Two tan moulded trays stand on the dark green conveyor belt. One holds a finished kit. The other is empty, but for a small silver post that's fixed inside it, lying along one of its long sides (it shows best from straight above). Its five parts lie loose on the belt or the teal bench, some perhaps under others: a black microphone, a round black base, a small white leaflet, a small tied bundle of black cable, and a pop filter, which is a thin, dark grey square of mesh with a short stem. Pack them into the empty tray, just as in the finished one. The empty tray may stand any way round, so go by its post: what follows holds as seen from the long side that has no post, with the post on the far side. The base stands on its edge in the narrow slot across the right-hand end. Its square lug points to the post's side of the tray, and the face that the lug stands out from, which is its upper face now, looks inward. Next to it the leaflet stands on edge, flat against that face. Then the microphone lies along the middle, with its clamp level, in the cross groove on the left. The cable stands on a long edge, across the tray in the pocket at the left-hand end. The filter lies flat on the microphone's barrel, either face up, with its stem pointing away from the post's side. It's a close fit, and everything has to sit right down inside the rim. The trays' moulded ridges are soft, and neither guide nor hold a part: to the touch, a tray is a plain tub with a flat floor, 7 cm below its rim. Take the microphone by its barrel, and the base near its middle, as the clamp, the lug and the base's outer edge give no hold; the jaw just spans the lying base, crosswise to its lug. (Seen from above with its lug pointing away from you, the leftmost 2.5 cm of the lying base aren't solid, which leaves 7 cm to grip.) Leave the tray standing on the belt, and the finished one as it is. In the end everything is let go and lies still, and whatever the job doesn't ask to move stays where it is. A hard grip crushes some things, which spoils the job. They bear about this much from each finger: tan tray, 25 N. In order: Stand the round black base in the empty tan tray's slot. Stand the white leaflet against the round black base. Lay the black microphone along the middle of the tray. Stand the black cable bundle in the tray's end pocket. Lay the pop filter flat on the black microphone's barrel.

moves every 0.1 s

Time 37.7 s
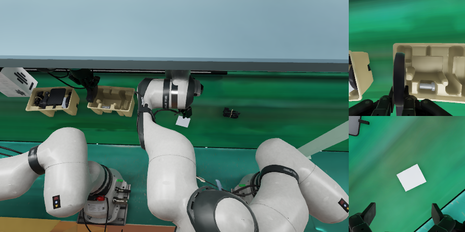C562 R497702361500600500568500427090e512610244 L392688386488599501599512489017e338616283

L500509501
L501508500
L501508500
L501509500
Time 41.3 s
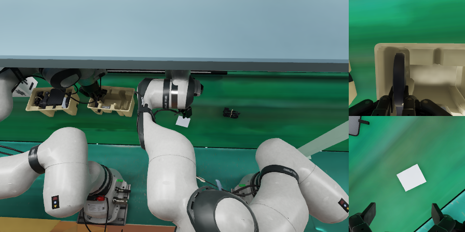C562 R497702361500600500568500427090e512610244 L391713386488599501599512489017e337623286

L502501501
L502501501
L502501501
L502501500
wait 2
R500504501501507494487 L501501500500499499514
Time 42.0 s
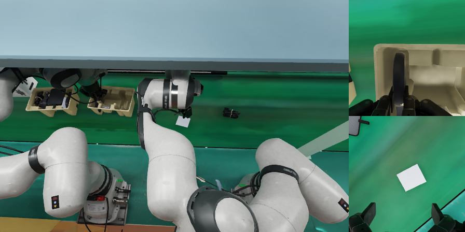C562 R497702361501600500566500425088e512611244 L391713386488599501599512490017e337623286

R499509502502513489487 L501501500500499499506
R497513503503514485490 L501500500500500499506
R497512503503514486500
R499508504502515486500 L499491500
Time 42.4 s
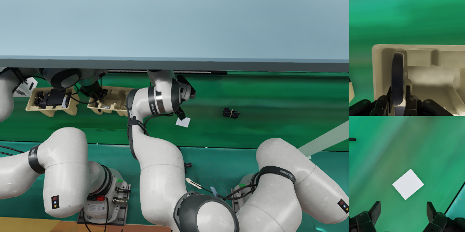C562 R497707361520598503548492413077e508620244 L392713386489599501599511490023e337623286

R497508503502515486500 L499484499
R497508504502513487500 L499472499
R498508503502512488500 L499466498
R499505502502509492500 L499471498
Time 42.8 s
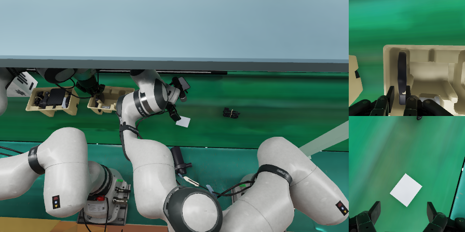C562 R496710363537593500529488405077e505628249 L392702386489599502599512490023e337620284

R497505502502510491500 L496478495499502499500
R498506502503513488500 L494481493499503497500
R497508503502514485500e492507527 L488485487500506495500
R497508505502514486500e492504531 L485491482501510493500
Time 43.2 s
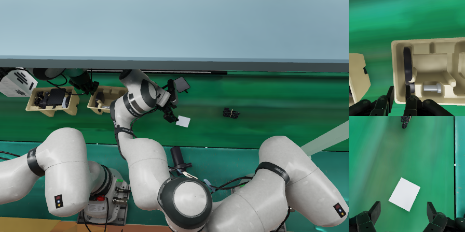C562 R496713363553585495509489401077e502633256 L388695383493600502598508483023e338620277

R497506504502514487500 L486501479501510492500
R496505502503514487500 L487502482501509492500
R496507502503514486500 L489504484501510493500
R496507502503514486500e497505539 L491504486501510493500e507499472
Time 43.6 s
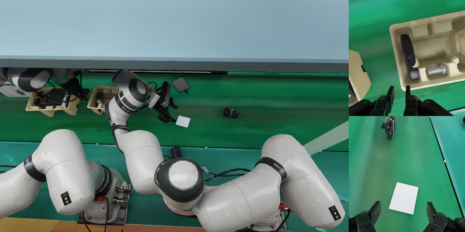C562 R496716363567573486485494401077e500638269 L383696376504600504595497469023e338627262

R496504503503515487500e499500544 L490505486501509493500e509495471
R494504504503514487500 L487504485501508494500
R496502502501508492500 L490503486500508494500
R497503502500501497500 L492504487500509493500e507501480
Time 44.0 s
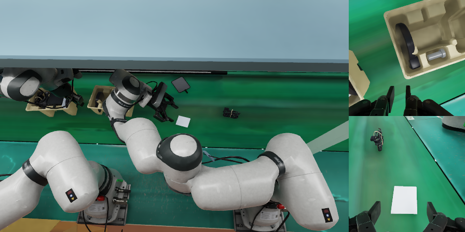C562 R495718365574563476470500405077e500640284 L379698370513599503590490457023e342627252

R498498499e500486499 L491502488501509493500e508496482
R497497498e500483499 L489500488501508493500
L491500488500509493500
R500500502 L493502490500509493500e505497491
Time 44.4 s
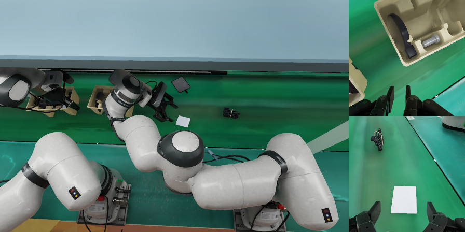C562 R495718364573564477470500405077e500636284 L375699366523597502582482445023e344627245

L496501496500505496500e504490496
R498499499 L495500495500504497500
R499498500e501488502 L496499493500506496500
Re501488503 L496500493500506495500
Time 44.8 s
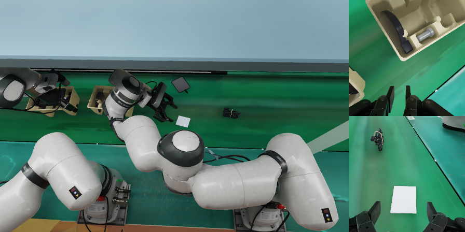C562 R495717364573564477470500405077e500636284 L373699363528596500576478439023e345626244

L497500496501503496500e503494496
L498500497501503497500e503490497
L496500495500505497500
L495500493500505496500
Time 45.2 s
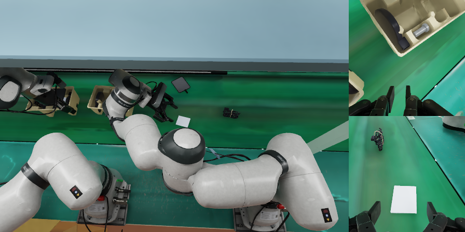C562 R495718364574564477470500405077e500635284 L371699362532595499571475434023e346624243

L497501496500503496500
hold
Le501494501
Le501493501
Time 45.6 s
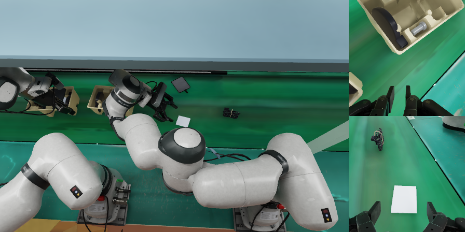C562 R495718364573564477470500405077e500634285 L371699361535594499569473433023e346625242

hold
hold
hold
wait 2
R503509499
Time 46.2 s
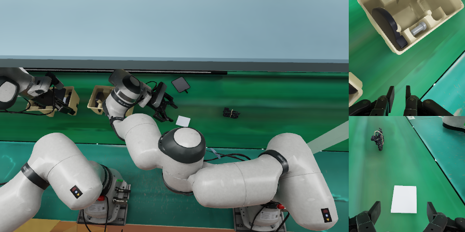C562 R495718364573564477470500405077e500635285 L371699361535594498569473433023e347624243

R507517499500501500500
R509522499
R507519499
R504513498
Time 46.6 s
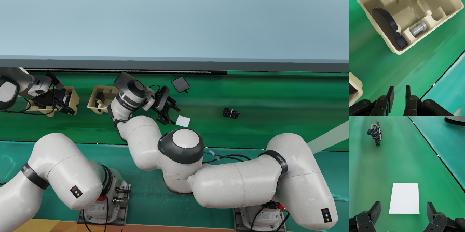C562 R498725364573564476469500405077e500637284 L371699361535594498569473433023e347624243

R504510498
R504509499500501501500e500497501
R503509500e501496503
R502506500
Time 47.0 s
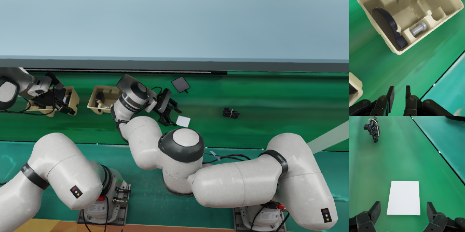C562 R499729363572564476468500405077e500637284 L371699361535594498569473433023e347624243

R502504500
R502505499
R503506500
R502504500501500500460
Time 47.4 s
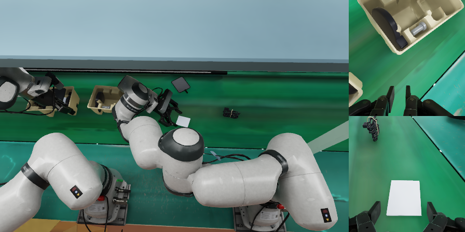C562 R500731363573564476468500405076e500637285 L371699361535594498569473433023e347624243

R501502499501500500460
R499501499500500500460e500495502
R499500500500500500460e501495503
R500501500500500500460
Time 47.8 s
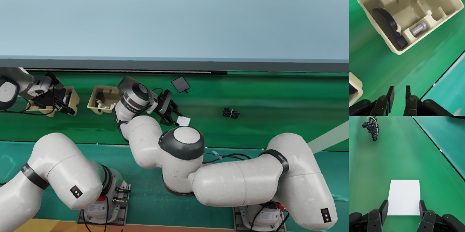C562 R500731363573564476468500405054e500636285 L371699361535594498569473433023e347624243

R501501500500500500460
R500501500500500500460
hold
hold
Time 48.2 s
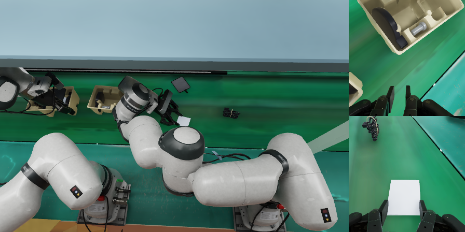C562 R500731363573564476468500405054e500635285 L371699361535594498569473433023e347624243

hold
hold
R487482503501500504490
R474464506502500508490
R462455508502500512490
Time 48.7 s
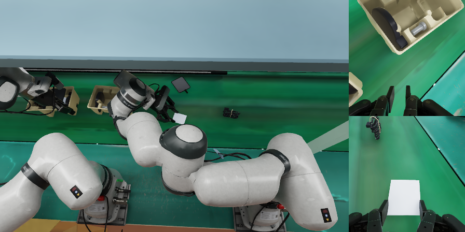C562 R493722365567571477469499405054e501631285 L371699361535594498569473433023e347624243

R462462508502500512490
R464476511503499511490
R463478511503499511490
R465477509503500511490
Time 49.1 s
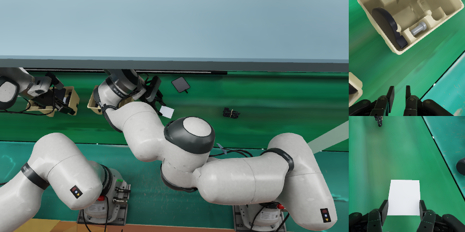C562 R477711369554582481470498405054e502623286 L371699361535594498569473433023e347624243

R469479509502500511490e502493502
R479488506502500507490e500499500
R478489506502499507490
R473486507503499508490
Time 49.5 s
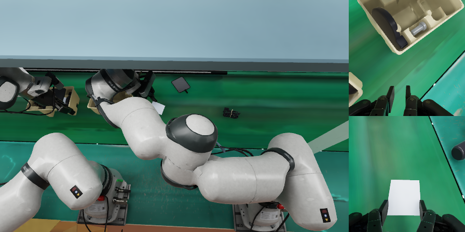C562 R466706372543589484472497404054e503620288 L371699361535594498569473433023e347624243

R478486506502500507490
R480487506501500507490
R475489508502499509490
R480490505502499507490
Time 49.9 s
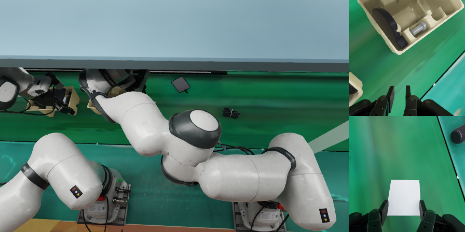C562 R456700375532594487473496404054e504617289 L371699361535594498569473433023e347624243

R483489504501500506490
R477491507502500508490
R469487509503499511490
R472486507502499510490
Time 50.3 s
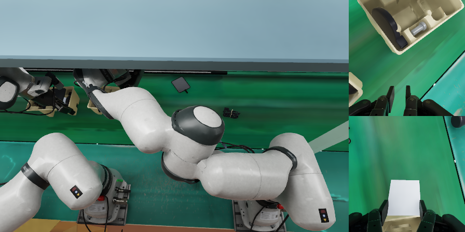C562 R445696377520597490474496403054e505615290 L371699361535594498569473433023e347624243

R474489507502499510490
R474492508503499510490
R471491508503499512490e499501498
R467490507503498513490e499501497
